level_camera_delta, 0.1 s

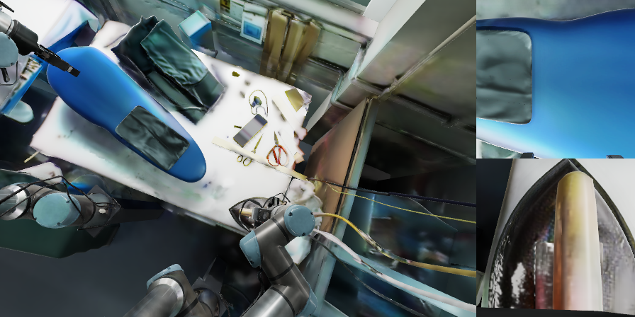R 108 866 -15, -14 99 2, 18 1 98, 31. L -558 641 461, 35 94 -4, -76 31 57, 50. Camera 984, 0 97 24, 100 0 0

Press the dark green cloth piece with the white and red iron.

R500504500500500498470 L500500500500500500501
